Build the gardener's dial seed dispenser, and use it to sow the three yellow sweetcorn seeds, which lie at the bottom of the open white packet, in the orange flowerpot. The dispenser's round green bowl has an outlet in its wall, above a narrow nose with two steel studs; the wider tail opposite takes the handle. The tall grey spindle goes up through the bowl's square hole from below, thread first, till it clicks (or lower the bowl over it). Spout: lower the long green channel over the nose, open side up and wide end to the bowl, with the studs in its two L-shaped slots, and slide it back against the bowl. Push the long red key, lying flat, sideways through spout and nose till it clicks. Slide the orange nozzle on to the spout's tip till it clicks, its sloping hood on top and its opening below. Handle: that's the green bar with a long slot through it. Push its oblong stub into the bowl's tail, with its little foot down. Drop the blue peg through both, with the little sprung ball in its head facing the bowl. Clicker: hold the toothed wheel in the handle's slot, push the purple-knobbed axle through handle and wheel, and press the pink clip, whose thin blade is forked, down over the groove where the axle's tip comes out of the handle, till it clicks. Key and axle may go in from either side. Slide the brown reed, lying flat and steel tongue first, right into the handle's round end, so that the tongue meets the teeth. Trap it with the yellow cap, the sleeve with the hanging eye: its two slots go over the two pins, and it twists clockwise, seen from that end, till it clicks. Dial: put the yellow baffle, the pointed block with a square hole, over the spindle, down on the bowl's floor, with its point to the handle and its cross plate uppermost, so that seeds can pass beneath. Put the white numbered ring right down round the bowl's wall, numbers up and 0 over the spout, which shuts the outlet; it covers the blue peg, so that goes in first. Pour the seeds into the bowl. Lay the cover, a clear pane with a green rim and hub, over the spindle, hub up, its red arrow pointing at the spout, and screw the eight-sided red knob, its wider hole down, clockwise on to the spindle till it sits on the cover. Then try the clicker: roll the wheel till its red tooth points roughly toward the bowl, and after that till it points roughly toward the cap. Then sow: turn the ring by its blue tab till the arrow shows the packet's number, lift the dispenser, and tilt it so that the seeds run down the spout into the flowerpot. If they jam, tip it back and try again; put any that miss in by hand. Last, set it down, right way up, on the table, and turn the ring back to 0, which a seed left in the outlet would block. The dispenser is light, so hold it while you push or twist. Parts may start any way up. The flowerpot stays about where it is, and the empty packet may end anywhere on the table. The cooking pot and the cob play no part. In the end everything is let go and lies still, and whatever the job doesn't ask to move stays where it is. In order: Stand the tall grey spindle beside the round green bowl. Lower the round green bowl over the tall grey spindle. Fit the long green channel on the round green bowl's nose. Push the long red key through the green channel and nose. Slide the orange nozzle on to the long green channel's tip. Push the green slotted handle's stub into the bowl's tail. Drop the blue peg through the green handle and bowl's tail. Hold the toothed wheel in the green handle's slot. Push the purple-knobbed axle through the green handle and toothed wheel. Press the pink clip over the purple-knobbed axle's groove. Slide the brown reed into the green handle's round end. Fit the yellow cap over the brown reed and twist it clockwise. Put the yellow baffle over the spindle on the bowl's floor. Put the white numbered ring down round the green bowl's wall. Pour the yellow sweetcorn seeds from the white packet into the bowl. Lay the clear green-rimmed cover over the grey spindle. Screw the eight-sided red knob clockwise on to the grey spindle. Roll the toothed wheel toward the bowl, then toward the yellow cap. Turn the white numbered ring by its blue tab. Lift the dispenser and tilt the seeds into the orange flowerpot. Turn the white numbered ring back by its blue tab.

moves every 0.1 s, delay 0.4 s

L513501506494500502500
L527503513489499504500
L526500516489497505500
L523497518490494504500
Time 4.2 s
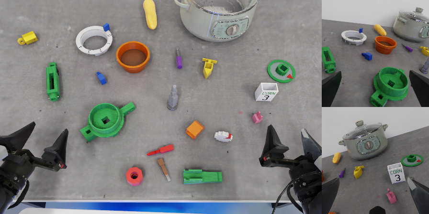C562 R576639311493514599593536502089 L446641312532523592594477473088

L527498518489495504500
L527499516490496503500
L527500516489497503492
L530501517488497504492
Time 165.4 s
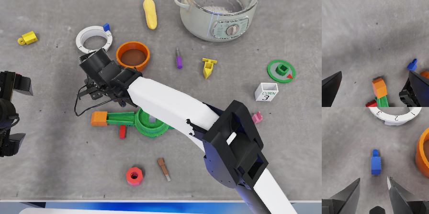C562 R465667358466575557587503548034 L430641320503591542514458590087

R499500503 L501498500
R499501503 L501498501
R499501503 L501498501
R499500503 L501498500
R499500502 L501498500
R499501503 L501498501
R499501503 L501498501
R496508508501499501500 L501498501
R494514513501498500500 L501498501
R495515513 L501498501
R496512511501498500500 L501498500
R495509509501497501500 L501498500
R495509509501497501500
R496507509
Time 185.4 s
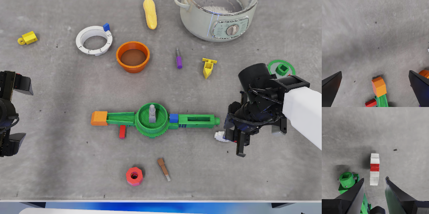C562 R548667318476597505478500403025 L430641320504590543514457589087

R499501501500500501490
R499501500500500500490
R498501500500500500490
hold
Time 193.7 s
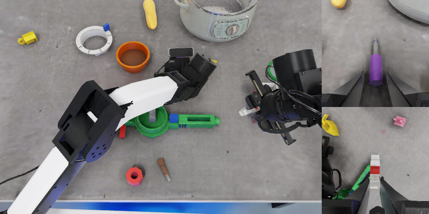C562 R557641322485591540548542423012 L522676382494559581600500507030

L500501500499500499485
hold
hold
hold
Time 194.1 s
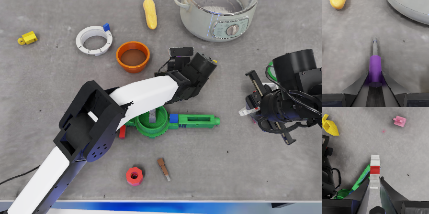C562 R557641322485591540548542423012 L523676383494558581600500507015

hold
R507500500501495496490 L500486499
R514500499503489493490 L500471499
R513500499502491493490 L500473500501500500490
R511502497501491493490 L500469498
R512503497501490493490 L500469493
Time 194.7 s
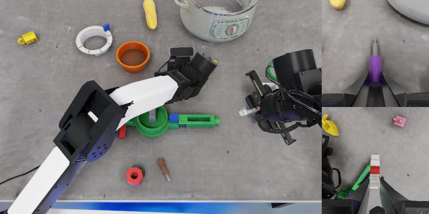C562 R557641322485591540549542423012 L523676383494559581600500507015

R514503496501489492490 L501464492
R513503496501489492490 L502462486
R513502496501489492490 L501467479502499500490
R513502497501489492490 L502469475
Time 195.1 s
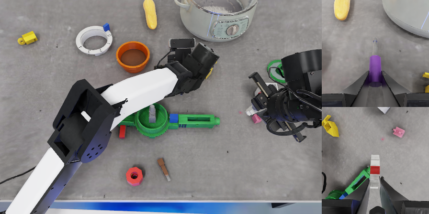C562 R561640322488590542560540431012 L523667382495560580600500506015

R513503497500489492490 L504479470502500501490
R513503496500489492490 L503489465502500501490
R513503496500489493490 L504494462
R509502497500492495490 L503494476503499499490
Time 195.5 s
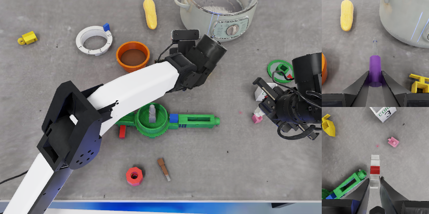C562 R566640321490590542570536439012 L524655378495559581600500506015

R508502497500492495490 L502494477504499499490
R509502496500491494490 L501497472503499500490
R511502496500490493490 L505496463503499500490
R508503497500493495490 L504495475
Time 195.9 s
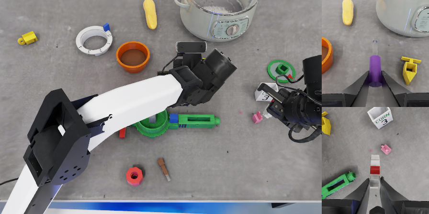C562 R571641321494590543581530450012 L526650364496558581600501504015

R504503498499496498490 L501496477503499500490
R501502499 L499497472503498500490
L504496462503499500490
L503496474
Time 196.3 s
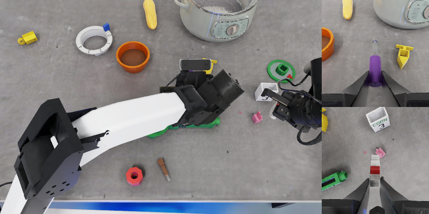C562 R574640320495590543587525458012 L527650354497557582600501503015

L500497477
L499497472503498500490
L503497462503500500490
L502497474
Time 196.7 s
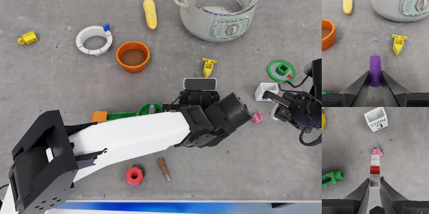C562 R576641320496590543589523460012 L530649341498555583600500502015

L499497477
L499497472503498500490
L502499462503500501490
L500498475503499500490
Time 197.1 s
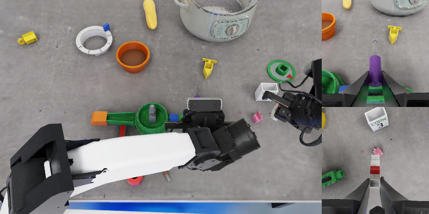C562 R575641320495590542589523460012 L531650330499554584600500501015

L498506481503498500490
L499515479504498501490
L502522470503500501490
L501525478
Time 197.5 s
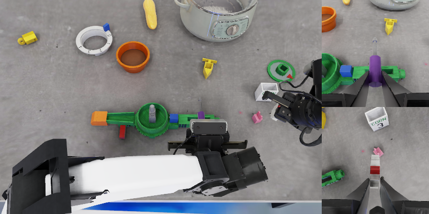C562 R575641320495590542589523461012 L533650318500553584600500501015

L499524489503499500490
L498522496503499500490
L499517497503499500490
L500509498503500500490
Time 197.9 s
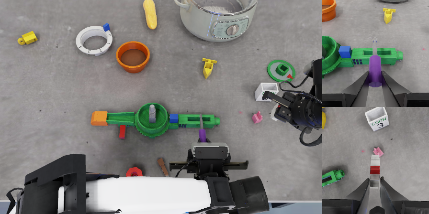C562 R575641320495590542589523461012 L534657309499552585600500501015

L499507501
L499506503
L498506504
L497505505
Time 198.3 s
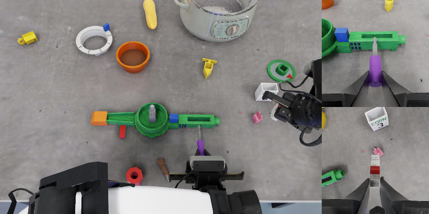C562 R575641320495590542589523461012 L533665307499552585600500501015

L497505505
L498505504
L498505504
L497503504
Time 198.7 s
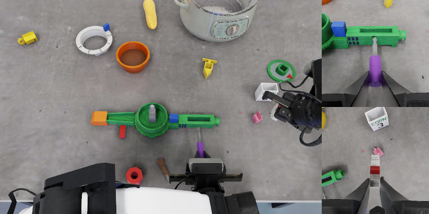C562 R575641320495590542589523461012 L534669307500551586600499501015

L497500503
L497498502
L497498502
L497498502
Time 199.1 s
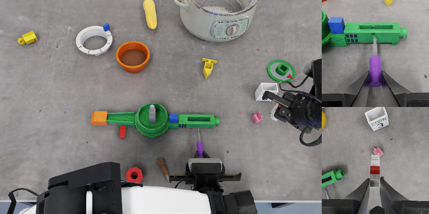C562 R575641320495590542589523461012 L534672308500551586600499501015

L497498502
L497498502
L497498502
L498498501
L499498501
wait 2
